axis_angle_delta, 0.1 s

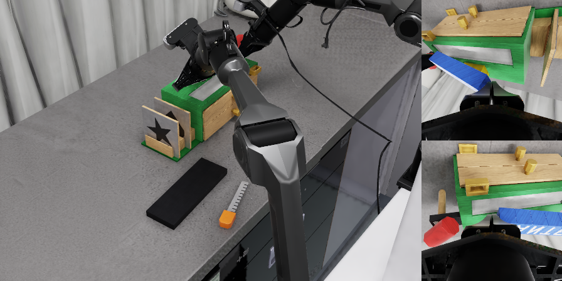R 482 -192 143, 53 29 -79, -17 96 24, 0. L 479 -25 175, 58 -42 -69, 22 90 -37, 0. Camera -188 752 806, 49 -60 -63, -78 -63 0

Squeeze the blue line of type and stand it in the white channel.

right position: -0.1 0.2 0.6; rotation: 0.45 -0.44 0.78 1.2
left position: -0.2 -0.6 -2.1; rotation: 0.23 0.97 -0.01 2.6
